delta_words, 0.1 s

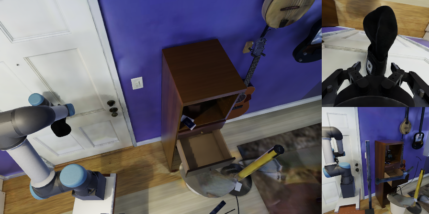R -747 1291 726, -10 97 23, -93 0 -37, 85. Camera 1325, 0 86 51, 100 0 0

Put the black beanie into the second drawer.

R left 4 down 20 away 4 tipaway 0 open 1
